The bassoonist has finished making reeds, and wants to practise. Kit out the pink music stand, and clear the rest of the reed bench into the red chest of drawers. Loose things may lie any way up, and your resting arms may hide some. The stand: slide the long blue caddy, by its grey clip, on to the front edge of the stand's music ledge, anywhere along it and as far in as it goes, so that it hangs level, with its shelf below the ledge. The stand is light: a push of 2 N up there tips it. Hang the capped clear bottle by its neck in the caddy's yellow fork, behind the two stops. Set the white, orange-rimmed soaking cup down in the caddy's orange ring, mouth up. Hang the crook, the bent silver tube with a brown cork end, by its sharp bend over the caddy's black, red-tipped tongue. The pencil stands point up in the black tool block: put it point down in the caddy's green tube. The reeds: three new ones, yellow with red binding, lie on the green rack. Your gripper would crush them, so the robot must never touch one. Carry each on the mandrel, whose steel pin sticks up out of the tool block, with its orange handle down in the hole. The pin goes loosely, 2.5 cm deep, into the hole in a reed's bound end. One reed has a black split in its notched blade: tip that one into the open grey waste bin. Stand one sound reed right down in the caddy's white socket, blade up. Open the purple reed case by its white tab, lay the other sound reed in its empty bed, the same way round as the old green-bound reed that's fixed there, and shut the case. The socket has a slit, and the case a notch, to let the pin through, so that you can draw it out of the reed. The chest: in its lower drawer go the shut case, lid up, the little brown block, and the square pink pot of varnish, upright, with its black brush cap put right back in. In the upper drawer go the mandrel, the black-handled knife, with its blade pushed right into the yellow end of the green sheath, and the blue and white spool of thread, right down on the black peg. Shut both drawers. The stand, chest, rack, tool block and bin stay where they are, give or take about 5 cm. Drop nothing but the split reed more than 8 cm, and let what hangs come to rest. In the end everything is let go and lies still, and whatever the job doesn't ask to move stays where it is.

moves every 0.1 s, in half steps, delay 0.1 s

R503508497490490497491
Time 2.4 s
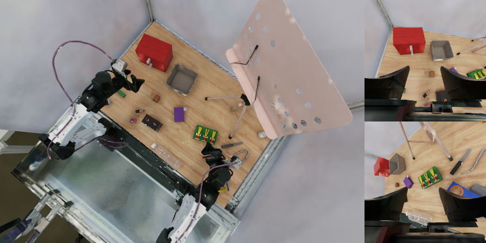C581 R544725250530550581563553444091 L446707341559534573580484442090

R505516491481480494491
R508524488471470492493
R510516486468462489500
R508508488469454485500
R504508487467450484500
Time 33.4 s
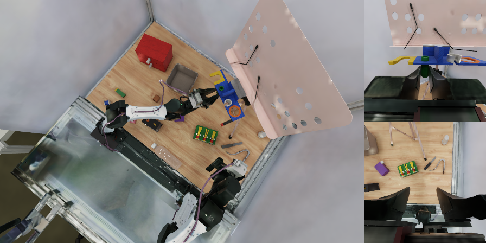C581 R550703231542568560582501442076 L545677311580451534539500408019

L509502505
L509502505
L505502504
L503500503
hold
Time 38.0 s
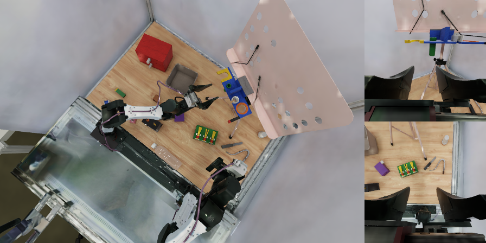C581 R550703231542568560582501442076 L538689315582459540543498410061

L424536540484482512500
L412552545480482517500
L427538537483484514500
L425534536483484514500
L423544534482484518500
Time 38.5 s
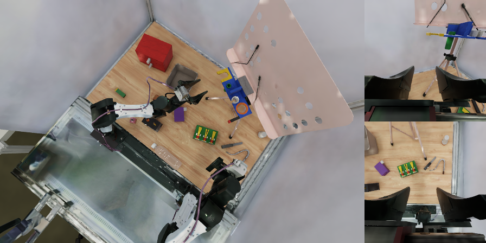C581 R550703231542568560582501442076 L527692322580466550551493414061

L413562539481482523500
L428554533484484520500
L427552535484484520485
L424558532482484520485
L412570539478484525489
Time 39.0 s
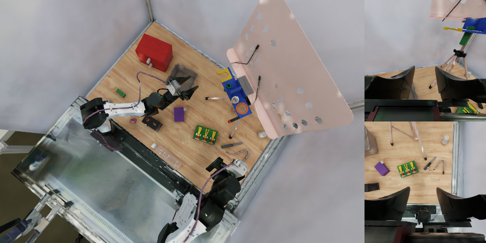C581 R550703231542568560582501442076 L516697329578476558557491419053

L424558532482484520500
L425556530484484520500
L423564528481484522500
L411578532480484525500
L423566528483486522500
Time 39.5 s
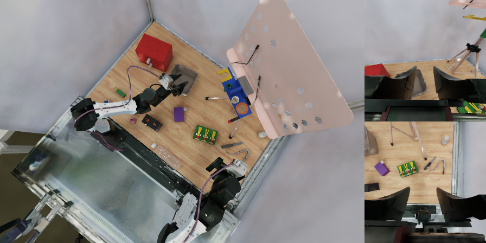C581 R550703231542568560582501442076 L504703336575488566565489425047

L423564528484486520500
L424566524481486522500
L412576529478484525500
L427566522481488522500
L428566518481490522500
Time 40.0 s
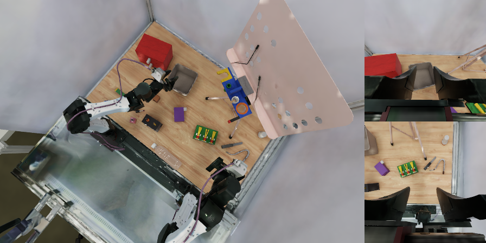C581 R550703231542568560582501442076 L491709345567500574573489433047

L426572518481490522500
L414580523478488525500
L427570514481490522500
L430566513481492522500
L428570512481492522500
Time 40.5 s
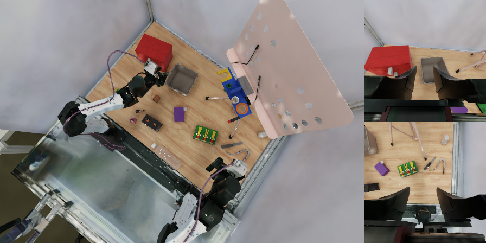C581 R550703231542568560582501442076 L479715353560512579580490440047

L415576519479490523500
L426570512482490520500
L429568508481490522500
L429570508479492521500
L416572517479488523500
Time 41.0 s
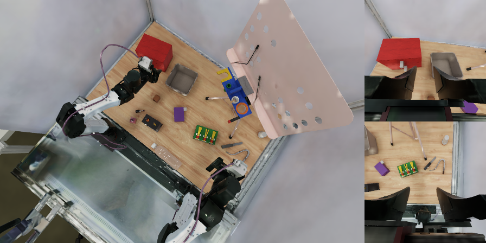C581 R550703231542568560582501442076 L468722359553523581584492447047

L428562512482490520500
L431560509482492520500
L438558505482494520500
L435558510484494520500
L439554509486494521500
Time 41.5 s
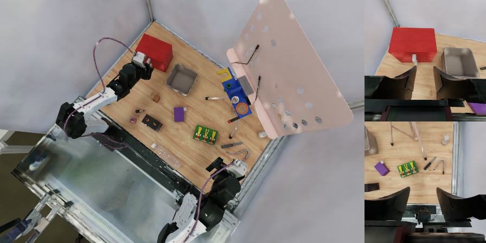C581 R550703231542568560582501442076 L455729366544535583589493456047

L458544502489498518500
L476544503489500516500
L490542507492502512500
L494540513495502511500
L494532513497502510500
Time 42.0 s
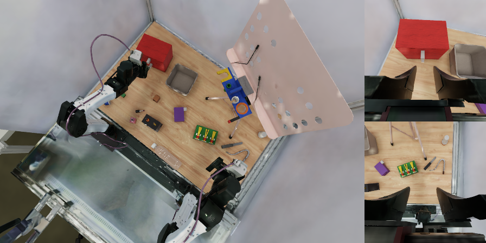C581 R550703231542568560582501442076 L449735369539543581591495459047

L496520513500502508500
L497510516502502507500
L499508518503502505500
L497510516503500505500
L497510510503502505500
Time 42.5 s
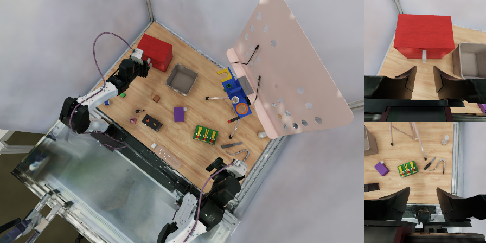C581 R550703231542568560582501442076 L449738371538545581591496459047

L499506504503502505500
L499502502505502506500
L499500502505502506500
L498502501505502506500
L498504501505502506500
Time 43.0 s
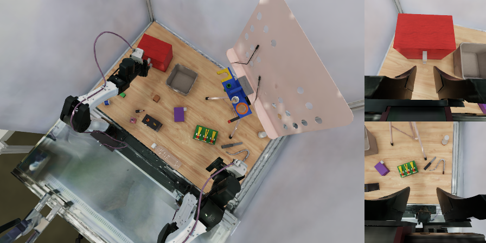C581 R550703231542568560582501442076 L449738372538545581591496459047

L498504501505502506500
L498504501
L498504501
L498506499
L498506501
L498506499
L496506499
L498506499
L498506499
L498506499
L498506499
L498506499
L498506499
L497508497
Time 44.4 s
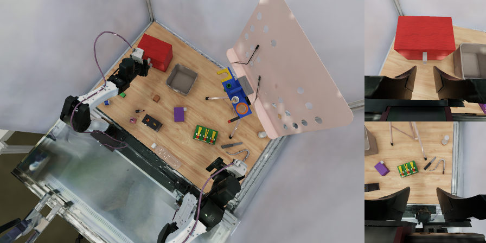C581 R550703231542568560582501442076 L449738373538544581591498458047

L497510495
L497510495
L497510495
L497512495
L497512495
L504522509
L509530519
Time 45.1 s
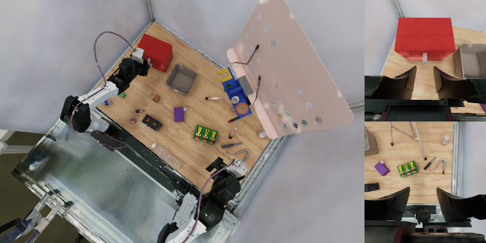C581 R550703231542568560582501442076 L449738373539544581591498458047

L513534527498498501500
L508518521
L510498524
L509490526506498495500
L509494528505498497500
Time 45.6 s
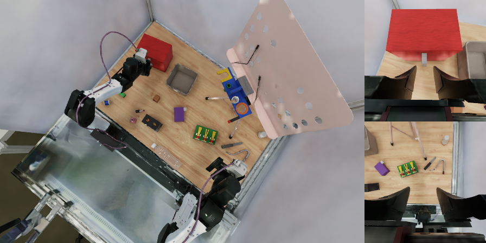C581 R550703231542568560582501442076 L452744377538546580591499458047

L505502524
L503504520
L505502520
L505500520
L503498518
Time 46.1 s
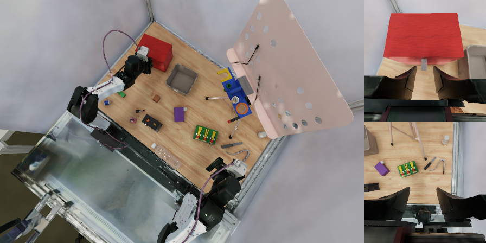C581 R550703231542568560582501442076 L453745380538546581591499458047

L500496513
L498494508
L496494505
L496494505
L496496505
L496496505
L496496505
L496496505
L496496505
L497496503
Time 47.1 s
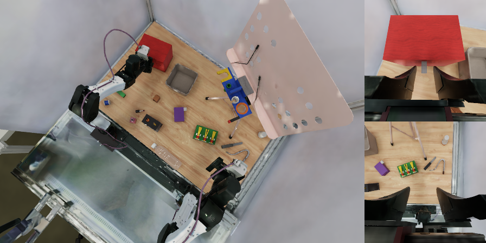C581 R550703231542568560582501442076 L453745381538545581591499458047

hold
hold
hold
L500500500500500500460
L500500500500500500460
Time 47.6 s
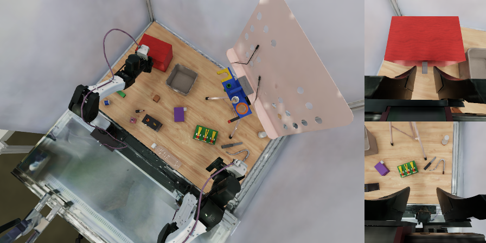C581 R550703231542568560582501442076 L453745381537545581591499459041

L500500500500500500466
L500500500501500498487
L500500500501500498487
L500500500501500498487
L490500476
L478500454
L468502430
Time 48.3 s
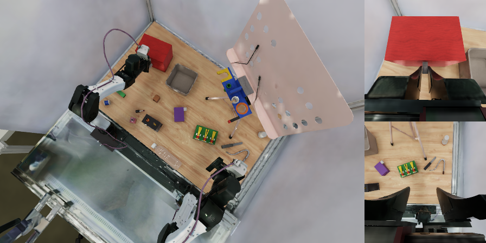C581 R550703231542568560582501442076 L453745381537544581591499459014

L461504412
L462504410
L466504417498498501490
L473504436
L475504443
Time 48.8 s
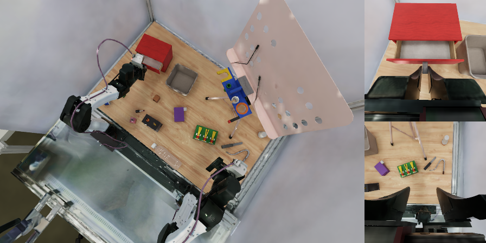C581 R550703231542568560582501442076 L447745369538544581591499458014

L478504448
L478504448
L481504453
L485504460
L485504464
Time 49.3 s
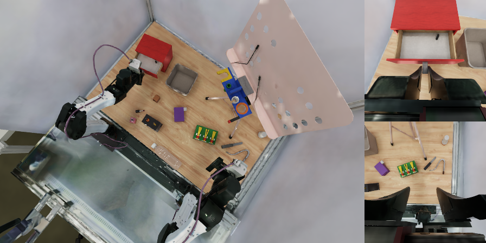C581 R550703231542568560582501442076 L444745362538544581591499458014

L485504464
L485504464
L487504465
L488504469
L492504477
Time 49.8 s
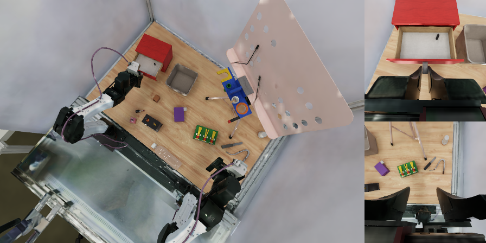C581 R550703231542568560582501442076 L442745358538545581591499458014

L494504479
L495504482
L495504482
L495504482
L494504484
L496504486
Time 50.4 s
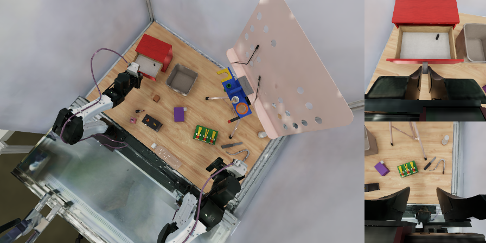C581 R550703231542568560582501442076 L442745357538545581591499458014

L496504493
L497504495
L497504495
L497502495
L497504495
L497504495
L497502495
L497502495
L497504495
L499504496
L499504498
L497504497
L499502498
L499502498
L499504498
L499502498
L499502498
L499504498
L499502498498500499537
L497504495498500499537
L499504498498500499533
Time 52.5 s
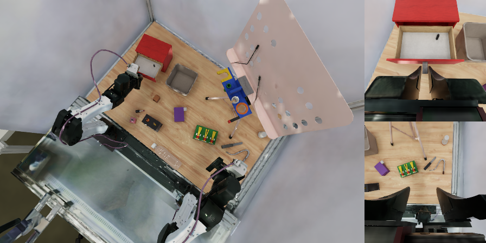C581 R550703231542568560582501442076 L441745356537545581591499459032

L499506496
L499508496
L499508496
L499508496
R507526510498510501465 L490498478
R517552522497520503465 L482490461
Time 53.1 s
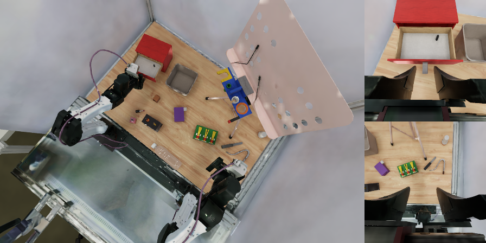C581 R550703231542567560582501442072 L441744356538544582591499459050

R525572528496530505474 L469484443490494499500
R528574531499534504500 L461494434482486499500
R537564532502540501500 L454522445466476501500
R539562532502540499500 L452546459456468502500
R538562534502542499500 L450552473448462499500
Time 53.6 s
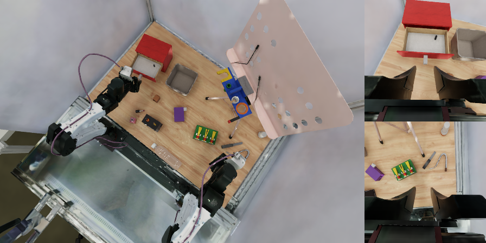C581 R553717235546572551574501432042 L437737348536544583593494463050

R538564534502542499500 L454540480449458496500
R538566534502542499500 L453532484452454492500
R539566532504542499500 L451534483452452492500
R537566532504542499500 L449536481452452492500
R536564533502542499500 L449534481452454492500
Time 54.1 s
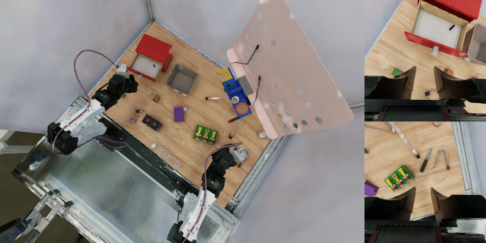C581 R559734242554576538556501417042 L430743345519564574598482491050

R534564533503542497500 L450530479452454492500
R532564532503540497500 L452528478450456492500
R531566528501540496500 L458528473451456490500
R531564528501540496500 L459530469449458489500
R533566529501540496500 L460532465449458489500
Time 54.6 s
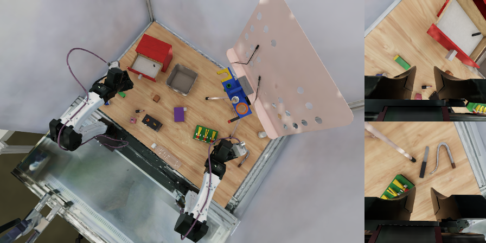C581 R563747247558578526540501408042 L422745345505578563596478519050

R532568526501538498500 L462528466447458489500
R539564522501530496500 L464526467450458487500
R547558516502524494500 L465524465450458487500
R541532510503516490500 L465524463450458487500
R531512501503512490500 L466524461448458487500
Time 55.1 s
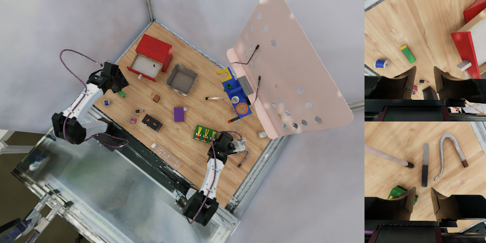C581 R568761253558580516526500403042 L414749343497590543586480547050

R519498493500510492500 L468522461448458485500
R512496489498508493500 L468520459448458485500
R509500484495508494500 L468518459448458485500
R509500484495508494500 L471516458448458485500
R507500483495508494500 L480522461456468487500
